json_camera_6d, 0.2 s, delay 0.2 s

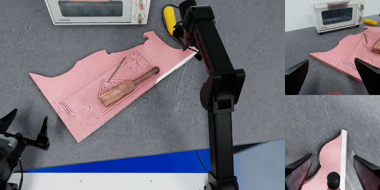R 188 -179 991, 15 22 96, 65 72 -26, 75. L -329 63 746, 20 -79 58, 96 29 6, 88. Camera 850, 9 -38 -92
{"right": {"position": [0.188, -0.179, 0.991], "rotation": [0.747, -0.664, 0.032, 0.647, 0.715, -0.265], "gripper": 0.075}, "left": {"position": [-0.329, 0.063, 0.746], "rotation": [0.217, -0.543, -0.811, 0.956, 0.288, 0.063], "gripper": 0.088}}

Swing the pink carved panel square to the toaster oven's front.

{"right": {"position": [0.187, -0.177, 0.999], "rotation": [0.748, -0.663, 0.024, 0.646, 0.720, -0.254], "gripper": 0.074}, "left": {"position": [-0.329, 0.063, 0.746], "rotation": [0.217, -0.543, -0.811, 0.956, 0.287, 0.064], "gripper": 0.088}}
